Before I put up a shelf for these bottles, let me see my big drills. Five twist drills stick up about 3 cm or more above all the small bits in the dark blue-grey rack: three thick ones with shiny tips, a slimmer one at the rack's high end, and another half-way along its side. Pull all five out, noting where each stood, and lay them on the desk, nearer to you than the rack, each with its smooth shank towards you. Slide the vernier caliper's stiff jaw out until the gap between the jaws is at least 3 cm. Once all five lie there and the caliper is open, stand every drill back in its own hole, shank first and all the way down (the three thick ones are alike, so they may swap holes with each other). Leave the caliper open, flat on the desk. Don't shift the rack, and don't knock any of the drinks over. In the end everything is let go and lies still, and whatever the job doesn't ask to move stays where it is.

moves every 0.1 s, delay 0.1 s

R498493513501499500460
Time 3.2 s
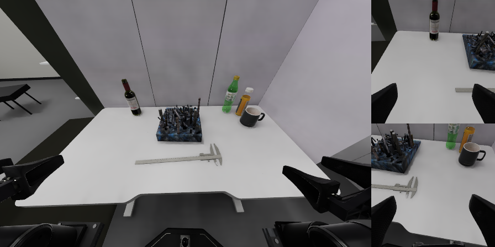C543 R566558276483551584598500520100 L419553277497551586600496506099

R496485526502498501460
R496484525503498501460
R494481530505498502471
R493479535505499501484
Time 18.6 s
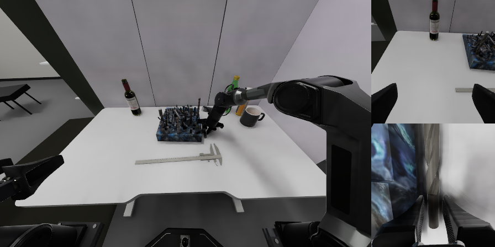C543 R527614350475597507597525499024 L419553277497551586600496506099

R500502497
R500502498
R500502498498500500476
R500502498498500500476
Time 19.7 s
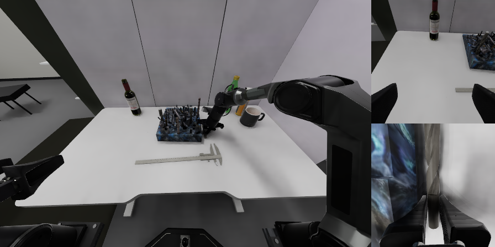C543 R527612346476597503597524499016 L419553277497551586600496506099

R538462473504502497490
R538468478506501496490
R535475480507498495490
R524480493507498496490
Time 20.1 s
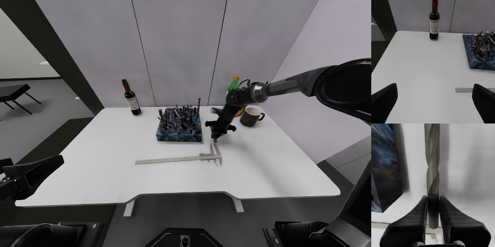C543 R539605333480598500598520498016 L419553277497551586600496506099

R524482493508498496490
R527483489508497495490
R533483483508496494490
R524485492508497496490
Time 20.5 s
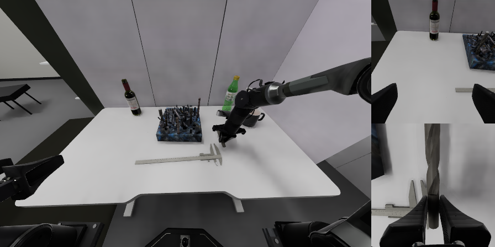C543 R546603325485599500599515502016 L419553277497551586600496506099

R524487492508497496490
R527488489508497495490
R532489483507497494490
R524489491507498496490
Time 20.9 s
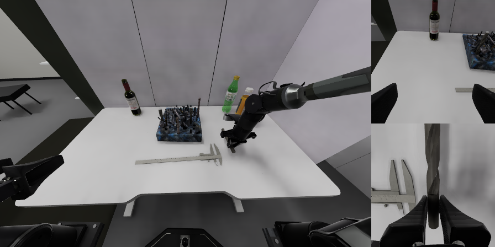C543 R554603317490600501599510506016 L419553277497551586600496506099

R524491491507498496490
R527493488507498495490
R532495483507498494490
R523494491506498496490
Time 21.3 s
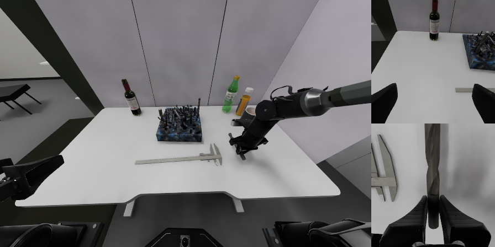C543 R562603308495600501600505508016 L419553277497551586600496506099

R523498492506499497490
R524501490507500497490
R526503487506501496490
R522501492506501497490
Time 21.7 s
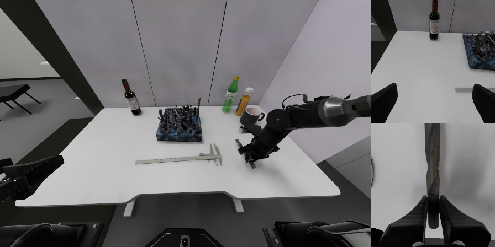C543 R568606301498600500600502508016 L419553277497551586600496506099

R517503498506502498490
R513505503507503499490
R511506505507503499490
R510506506506503499490
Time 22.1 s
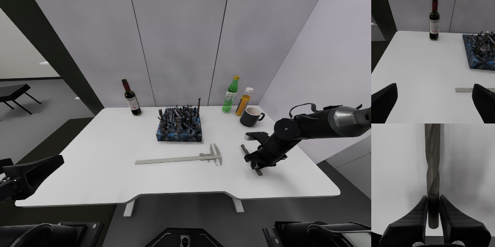C543 R572609297499600501600501506016 L419553277497551586600496506099

R509505506505503500490
R508503506505503500490
R506501507505502500490
R505502508505501499490
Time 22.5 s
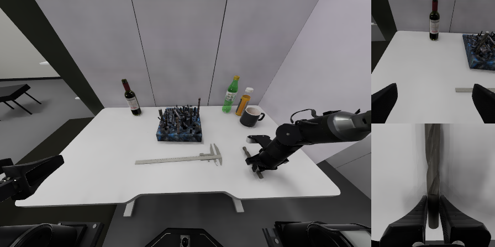C543 R574612296499600502600501504016 L419553277497551586600496506099

R504503509505501499490
R504503509505501500490
R503501508504501500490
R503500506
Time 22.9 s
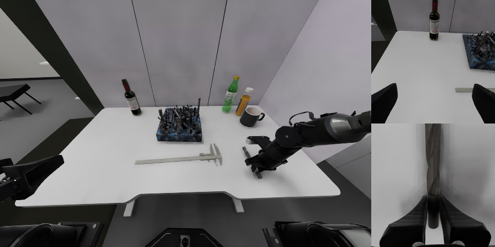C543 R574613297499600504600501504016 L419553277497551586600496506099

R503499505
R503499504
R503498504
R503498504
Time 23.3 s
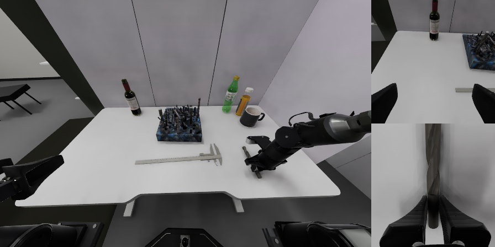C543 R574614297499600505600501504016 L419553277497551586600496506099

R503498504
R502498503
R501498503
R501498503
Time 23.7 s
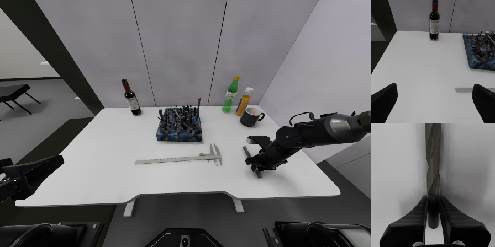C543 R574614297499600505600501503016 L419553277497551586600496506099

R501499503
R501499503
R500499503
R500499502
R500499502
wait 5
R500501501
R500501501500500500516
R500500501500500500516
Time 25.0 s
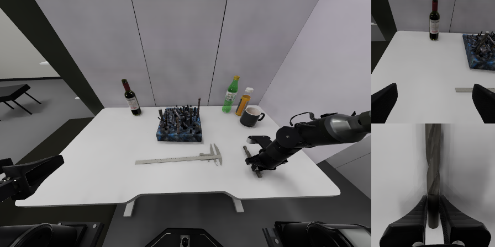C543 R575614298499600506600501503018 L419553277497551586600496506099

R500500500500500500512
R500501499
hold
hold
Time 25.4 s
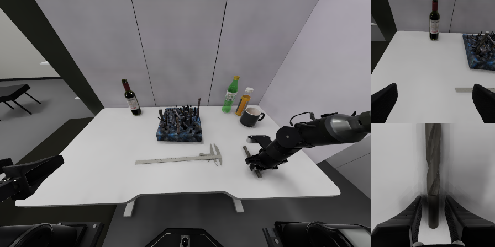C543 R575614298499600507600501503030 L419553277497551586600496506099

R500501498
R497486500502498499500 L502495511501502500460
R494472503504496499500 L504491522502503500460
R494472502504497499500 L504490523503504500460
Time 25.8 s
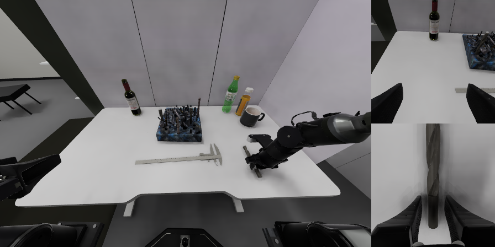C543 R574610300500599511600500504030 L420552279497551586600497505065

R488471505506495500500 L506489528504505501471
R482470509509493501500 L508489534504506500484
R480470513511491501500 L509489536503506500500
R477473515512491502506 L511490538504506500500
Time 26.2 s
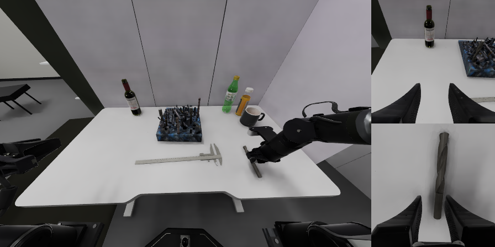C543 R570600303499598521599499512030 L422548289503548587600497498036

R474475517513491503506 L512491540505506500500
R475479516512491503500 L512492537505505500500
R473480520514492504500 L515495537505506500500
R470480523515491505500 L517497539505506500500
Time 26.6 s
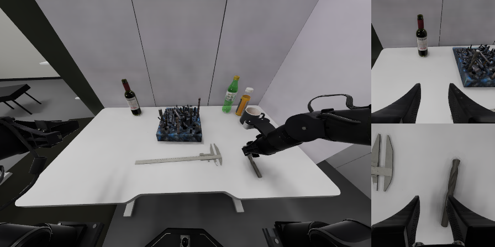C543 R563593308494594533597498522036 L426546301508545589600497492036

R472481522514492505500 L516498535505506500500
R471482523515493506500 L518501535505506500500
R469482524516493506500 L520503536505506499500
R471484523515493506500 L519504533504506499500
